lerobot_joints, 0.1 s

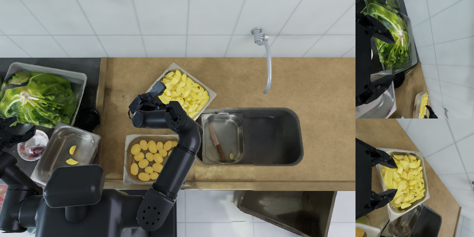R joints -98 -28 131 -104 -157 -51 -71, 532 -242 329, 38 -47 -80, -78 -62 -1, 74. L joints 3 8 46 -130 -31 46 -91, 385 435 419, 76 -32 -57, -41 -91 -4, 103. Camera 89 -307 1548, 26 0 -96, 0 -100 0
{"right_j1.pos": -98.3, "right_j2.pos": -27.9, "right_j3.pos": 131.0, "right_j4.pos": -104.5, "right_j5.pos": -157.0, "right_j6.pos": -51.4, "right_j7.pos": -70.7, "right_grip.pos": 72, "left_j1.pos": 2.8, "left_j2.pos": 8.0, "left_j3.pos": 46.2, "left_j4.pos": -130.0, "left_j5.pos": -30.6, "left_j6.pos": 45.5, "left_j7.pos": -90.7, "left_grip.pos": 100}

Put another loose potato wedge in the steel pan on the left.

{"right_j1.pos": -99.2, "right_j2.pos": -28.2, "right_j3.pos": 131.8, "right_j4.pos": -107.4, "right_j5.pos": -155.5, "right_j6.pos": -51.1, "right_j7.pos": -70.5, "right_grip.pos": 68, "left_j1.pos": 2.8, "left_j2.pos": 8.0, "left_j3.pos": 46.2, "left_j4.pos": -130.0, "left_j5.pos": -30.6, "left_j6.pos": 45.5, "left_j7.pos": -90.7, "left_grip.pos": 100}
